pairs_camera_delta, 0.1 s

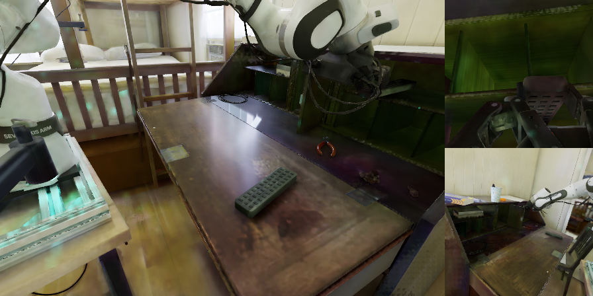R 396 -155 587, 63 53 57, -35 -46 82, 47. Camera 288, 0 -88 -47

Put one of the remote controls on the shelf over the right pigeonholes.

position x=+44 y=+0 z=+6 rotation rx=+0.0 ry=+1.0 rz=-1.0 grip=-40
